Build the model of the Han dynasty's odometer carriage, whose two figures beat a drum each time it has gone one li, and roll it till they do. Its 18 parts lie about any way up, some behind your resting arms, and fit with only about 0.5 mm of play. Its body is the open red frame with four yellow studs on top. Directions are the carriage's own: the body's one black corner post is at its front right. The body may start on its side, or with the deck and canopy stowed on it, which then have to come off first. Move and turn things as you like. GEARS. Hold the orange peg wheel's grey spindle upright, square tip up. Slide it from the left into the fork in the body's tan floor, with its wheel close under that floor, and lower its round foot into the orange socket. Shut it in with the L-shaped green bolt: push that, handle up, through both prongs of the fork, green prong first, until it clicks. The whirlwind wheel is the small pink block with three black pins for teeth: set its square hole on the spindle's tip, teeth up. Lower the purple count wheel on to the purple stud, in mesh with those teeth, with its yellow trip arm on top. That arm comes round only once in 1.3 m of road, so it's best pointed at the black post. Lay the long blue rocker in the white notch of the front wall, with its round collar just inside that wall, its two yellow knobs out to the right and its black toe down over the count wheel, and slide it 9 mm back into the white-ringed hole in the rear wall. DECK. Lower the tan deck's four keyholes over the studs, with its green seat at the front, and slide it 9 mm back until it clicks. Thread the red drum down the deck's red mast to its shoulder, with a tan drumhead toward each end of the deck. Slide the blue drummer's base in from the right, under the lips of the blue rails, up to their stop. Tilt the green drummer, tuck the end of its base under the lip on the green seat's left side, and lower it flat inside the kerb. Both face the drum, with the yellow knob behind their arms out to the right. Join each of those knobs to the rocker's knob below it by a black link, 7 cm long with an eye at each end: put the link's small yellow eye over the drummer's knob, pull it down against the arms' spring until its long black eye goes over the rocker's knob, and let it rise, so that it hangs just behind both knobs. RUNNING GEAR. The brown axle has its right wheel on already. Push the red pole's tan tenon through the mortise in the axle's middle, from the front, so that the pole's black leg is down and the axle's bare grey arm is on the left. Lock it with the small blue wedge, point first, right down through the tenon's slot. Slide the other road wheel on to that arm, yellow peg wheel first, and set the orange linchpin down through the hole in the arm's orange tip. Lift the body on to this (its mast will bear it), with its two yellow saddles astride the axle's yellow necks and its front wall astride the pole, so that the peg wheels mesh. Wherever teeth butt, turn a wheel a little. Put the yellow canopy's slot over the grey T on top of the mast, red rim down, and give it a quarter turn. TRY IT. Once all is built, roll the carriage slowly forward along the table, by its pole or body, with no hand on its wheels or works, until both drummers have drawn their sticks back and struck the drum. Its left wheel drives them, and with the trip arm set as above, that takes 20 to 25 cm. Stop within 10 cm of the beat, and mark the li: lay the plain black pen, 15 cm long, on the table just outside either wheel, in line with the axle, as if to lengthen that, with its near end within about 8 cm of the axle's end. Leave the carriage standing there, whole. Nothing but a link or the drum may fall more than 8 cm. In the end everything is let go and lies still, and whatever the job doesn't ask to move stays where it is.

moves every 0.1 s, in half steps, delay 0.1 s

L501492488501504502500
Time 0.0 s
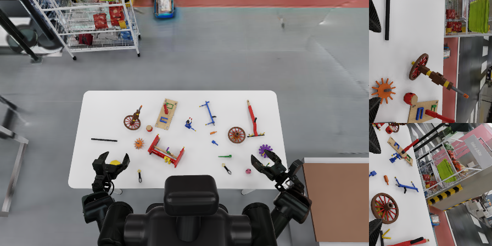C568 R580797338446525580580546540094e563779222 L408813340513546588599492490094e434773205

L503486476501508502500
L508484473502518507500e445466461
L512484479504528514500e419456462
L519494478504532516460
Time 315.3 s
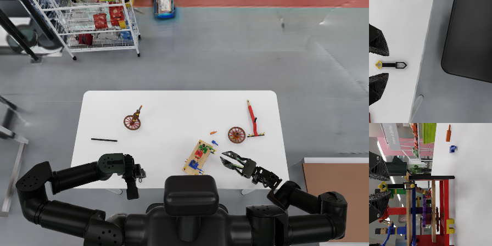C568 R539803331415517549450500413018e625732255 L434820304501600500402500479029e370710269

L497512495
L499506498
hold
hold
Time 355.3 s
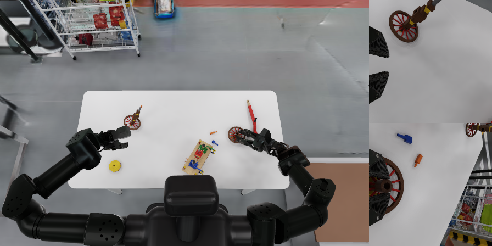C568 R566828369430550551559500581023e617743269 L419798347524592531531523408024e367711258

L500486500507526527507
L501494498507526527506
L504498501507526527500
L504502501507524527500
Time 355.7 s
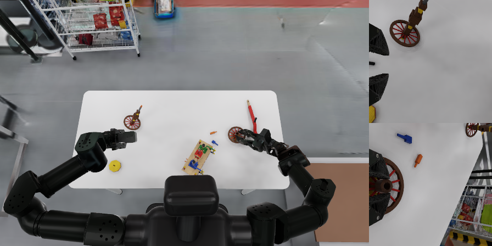C568 R566828369430550551559500581023e617743269 L418795348510594533505533406031e368712261

L504506501505524526500
L504510499505526526500
L504510501505526526500
L504514499505524526500
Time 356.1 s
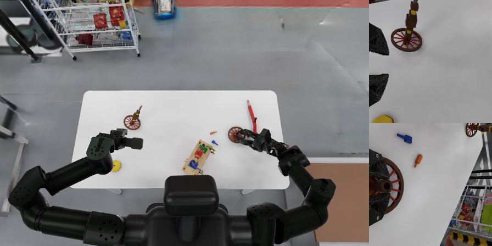C568 R566828369430550551559500581023e617743269 L418796349499593537484536408031e369713265

L503514503505524526500
L506516502502526528500
L505516504504526528500
L503516505505524526500e508518517
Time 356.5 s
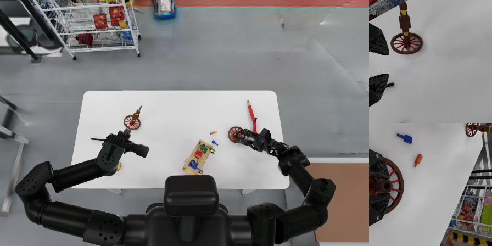C568 R566828369430550551559500581023e617743269 L419798352486589544457535417031e371715270

L501518504505524526500e508520515
L502518509505524526500
L502518507504524528500
L500518506504524528500
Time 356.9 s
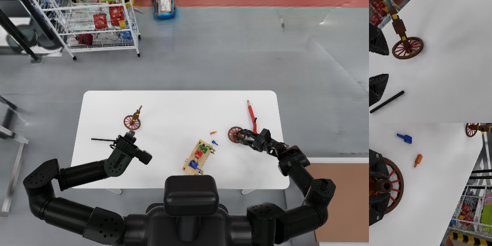C568 R566828369430550551559500581023e617743269 L420800353479584550439529426031e372717273

L502520507504524528500
L502520509504524528500
L502520509505524526500
L499520510507524527500
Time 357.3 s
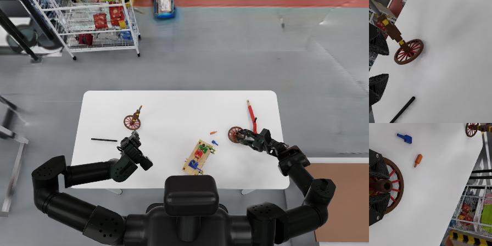C568 R566828369430550551559500581023e617743269 L421803356473576559422518440031e375719278

L499520510506524529500
L499522510504524528500
L499520512504524528500
L498520514506524529500e510518509
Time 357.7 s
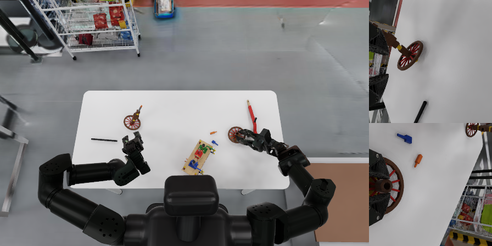C568 R566828369430550551559500581023e617743269 L421806359470567568410504456031e377721281

L500520515506524529500e510520509
L500520515507522527500
L501518517507524527500
L498522516504524528500
